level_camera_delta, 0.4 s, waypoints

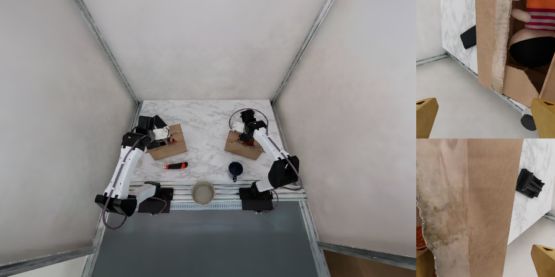R 257 814 518, 17 86 49, 26 -52 82, 88. L -300 720 431, -16 79 59, 24 61 -75, 87. Camera 984, 1 87 49, 100 -1 0

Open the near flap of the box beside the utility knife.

R508472509500502497501 L525539540498490512501
